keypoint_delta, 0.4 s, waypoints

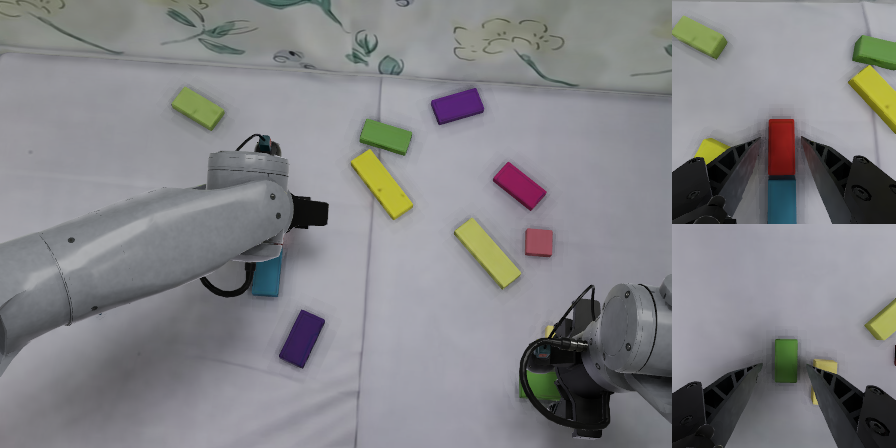R 241 1053 183, -18 98 2, 8 0 100, 50. L -77 1081 386, 2 95 31, 100 1 -7, 47. Camera 1097, 0 94 33, 100 0 0

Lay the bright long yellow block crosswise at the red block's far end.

R500500500501499505500500496 L547468514496496519489503483
